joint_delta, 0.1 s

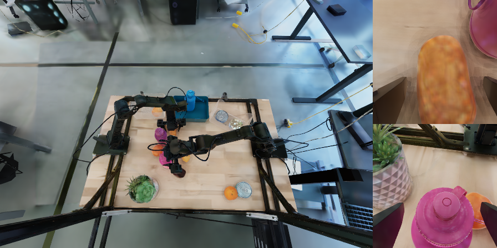R joints 10 124 100 -14 0 0, -102 137 168, -13 78 -62, 99 17 0, 72. L joints 27 124 82 -59 21 115, 110 119 25, -38 -2 -93, -9 100 1, 73. Camera -256 21 933, 42 1 -91, 2 -100 0

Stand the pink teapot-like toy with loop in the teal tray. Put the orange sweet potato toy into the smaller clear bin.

R500500500500500500496 L500500500500500500495
